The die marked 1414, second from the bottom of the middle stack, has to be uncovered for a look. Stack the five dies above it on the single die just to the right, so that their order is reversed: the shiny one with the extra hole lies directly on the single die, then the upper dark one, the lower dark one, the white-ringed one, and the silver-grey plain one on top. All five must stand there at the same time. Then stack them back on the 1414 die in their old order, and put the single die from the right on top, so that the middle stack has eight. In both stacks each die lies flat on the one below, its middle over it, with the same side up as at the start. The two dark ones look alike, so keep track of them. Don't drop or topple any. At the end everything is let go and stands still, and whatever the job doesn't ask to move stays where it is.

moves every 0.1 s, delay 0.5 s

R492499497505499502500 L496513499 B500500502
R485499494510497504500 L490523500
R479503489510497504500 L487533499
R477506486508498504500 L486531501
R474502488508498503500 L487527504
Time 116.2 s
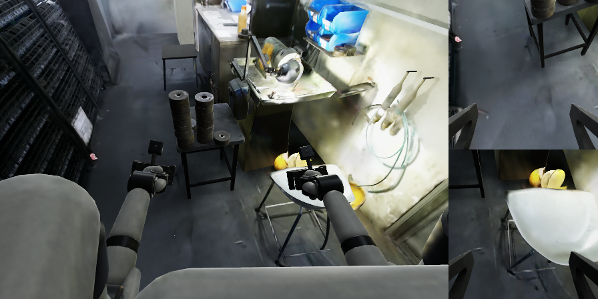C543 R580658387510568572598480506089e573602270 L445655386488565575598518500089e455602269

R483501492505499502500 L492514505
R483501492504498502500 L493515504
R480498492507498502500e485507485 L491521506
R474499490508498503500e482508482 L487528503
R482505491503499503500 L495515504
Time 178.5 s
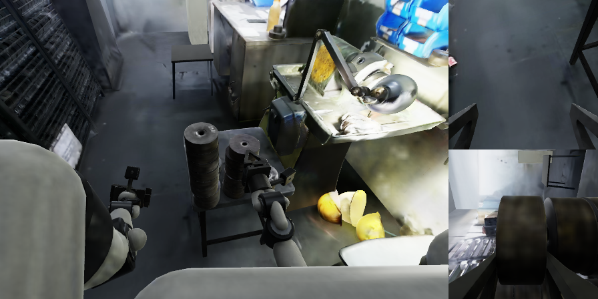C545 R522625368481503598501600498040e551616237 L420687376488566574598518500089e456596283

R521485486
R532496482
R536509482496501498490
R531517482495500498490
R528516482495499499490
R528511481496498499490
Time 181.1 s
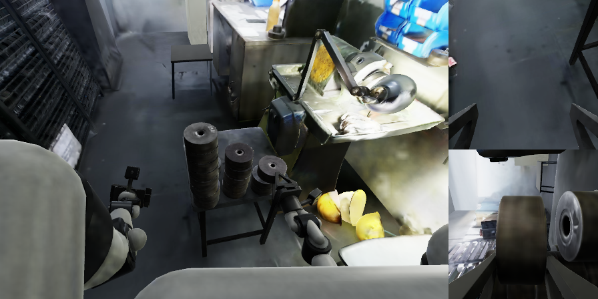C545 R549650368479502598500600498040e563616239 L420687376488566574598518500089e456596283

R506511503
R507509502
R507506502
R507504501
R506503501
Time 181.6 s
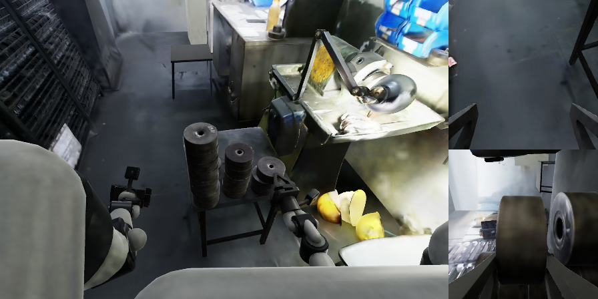C545 R548653369479502598500600498040e563616242 L420687376488566574598518500089e456596283

R506504500
R506504500
R506504500
R505503500
R503502500
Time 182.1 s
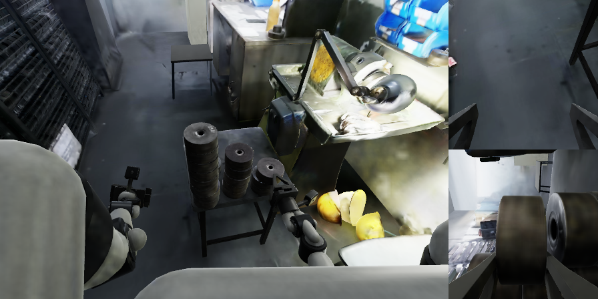C545 R548654370479502598500600498040e563616243 L420687376488566574598518500089e456596283

R502501500
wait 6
R498502499
R495504498
R495511498
R497518498
R497519496
R497514495
R497513494
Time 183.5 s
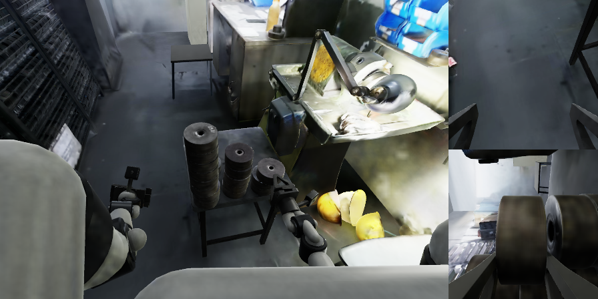C545 R549655370480503598501600498040e563615244 L420687376488566574598518500089e456596283

R497515492
R497515493
R497514493497500500490
R497514493496500500490
R497514494496500500490
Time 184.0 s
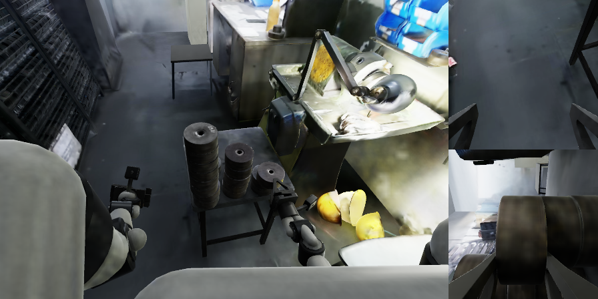C545 R549660369480501598501600500040e563615245 L420687376488566574598518500089e456596283

R496514493496500500490
R496514493496500500490
R497513493496500500490
R498513493496500500490
R499513494496500499490
R499512494497500499490
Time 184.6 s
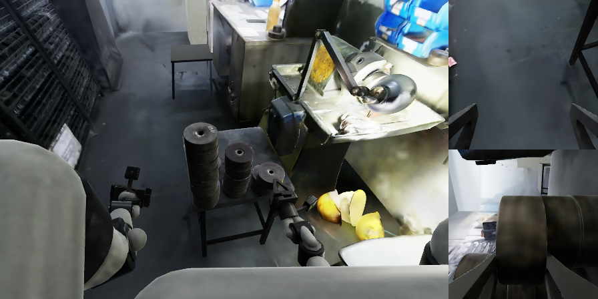C545 R549660369480499598500600501040e563615245 L420687376488566574598518500089e456596283

R499512494497500500540
R499512494497500500540
R500515493496499499540
R500519491495499499520
R500514493496500499507
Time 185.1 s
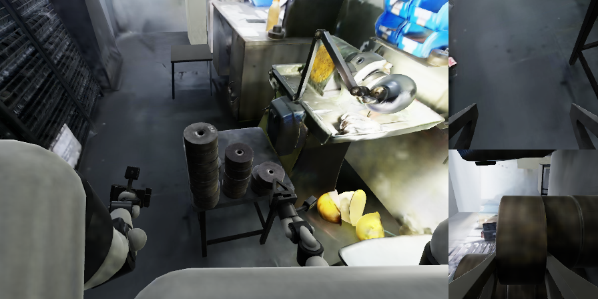C545 R549660369481499598500600501040e562615245 L420687376488566574598518500089e456596283

R500511495497500500500
R500507497
R501505498
R502500492
R503497487
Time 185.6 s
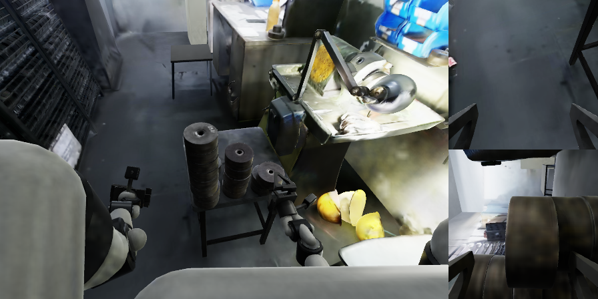C545 R549658370481497598500600503088e562615245 L420687376488566574598518500089e456596283

R503498484
R503499491
R502499493496500499500
R502499493494500499500
R502498492494500499500
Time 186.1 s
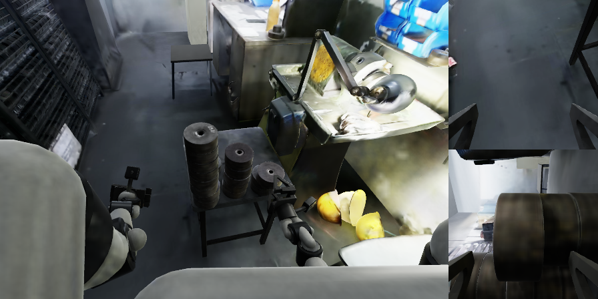C545 R549660368481500598500600500088e562616244 L420687376488566574598518500089e456596283

R502501491494500499500
R502501491494500499500
R502500493494500499500
R502500496500497478500
R501499499507494456500
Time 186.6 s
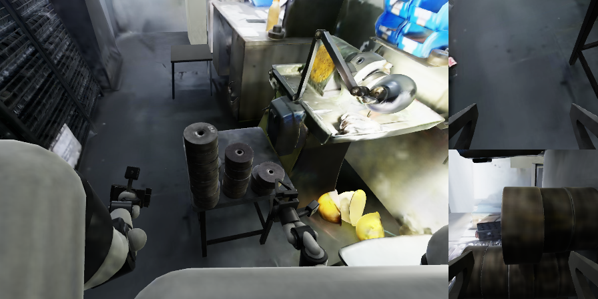C545 R549659363481505598501600495088e562616238 L420687376488566574598518500089e456596283

R500498500510492447500
R499497501510491448500e511498504
R503497503510492448500e512498508
R502500501509493448500
R501500501509492447500
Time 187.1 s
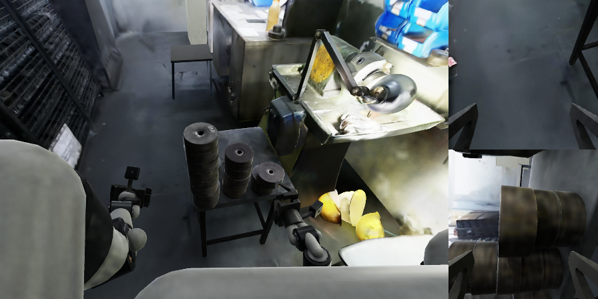C545 R550661359482515597524597489088e564615234 L420687376488566574598518500089e456596283

R503498503509492447500
R503498504506496469500
R502497503503499491500e499501502
R501499502e496502499
hold
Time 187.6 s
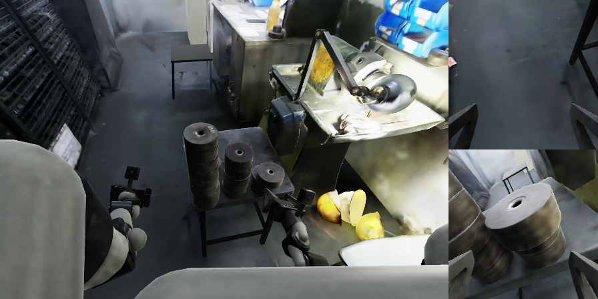C545 R549660359481514597592537513088e571614236 L420687376488566574598518500089e456596283

hold
hold
hold
hold
hold
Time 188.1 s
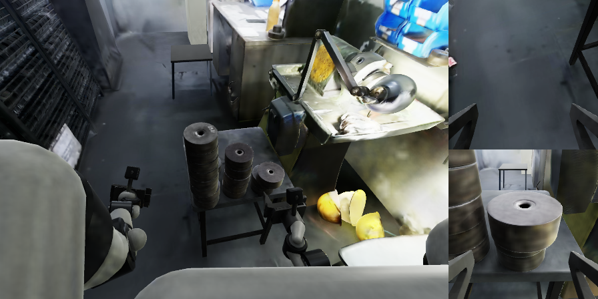C545 R550659359481514597598499519088e574613239 L420687376488566574598518500089e456596283

hold
R500500508500500500481
R499500516500500500481
R498500518500500500490
R498496518
R498499512
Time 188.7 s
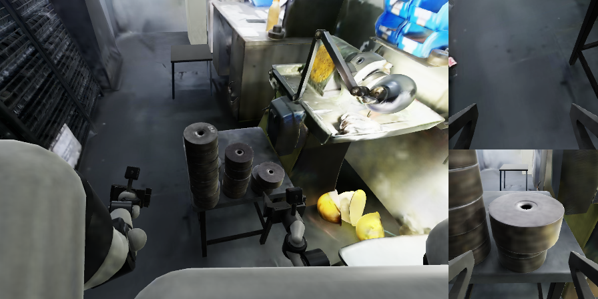C545 R549659360481513597598500520088e574613240 L420687376488566574598518500089e456596283

R499502509e491503505
R499502508e491503504
R498501507
R497503509
R497501513
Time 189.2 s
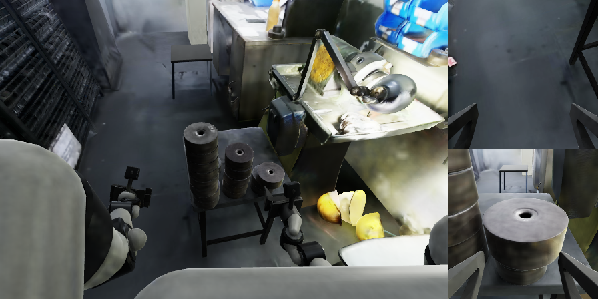C545 R548659365481513597598500520068e572613244 L420687376488566574598518500089e456596283

R495499517
R494498520
R494497519
R495496517
R496497510
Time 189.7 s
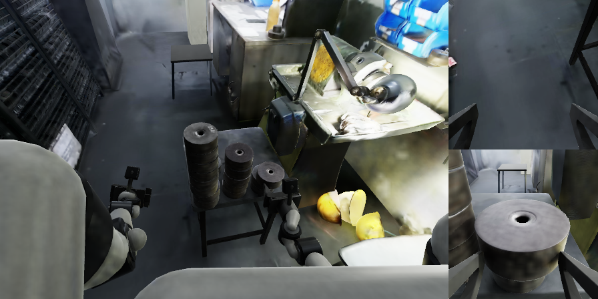C545 R548660369481514597598500519069e568614248 L420687376488566574598518500089e456596283

R497497506
R499497497502499501500
R500497490503499501500
R497494477504499501520
R494492467504500501520
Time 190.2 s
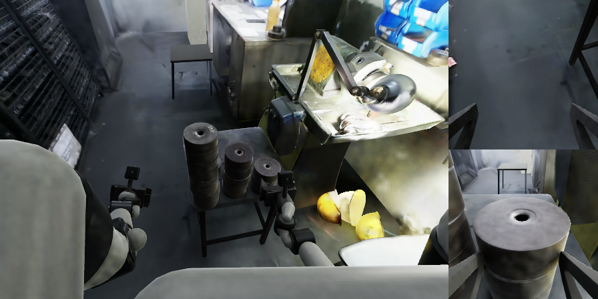C545 R546661376481514597598500519070e566613254 L420687376488566574598518500089e456596283

R495498470501500500512
R480491481501500500500
R466475492503501500500e483505483
R455464496504500501500e475506484
R456464496504501503500
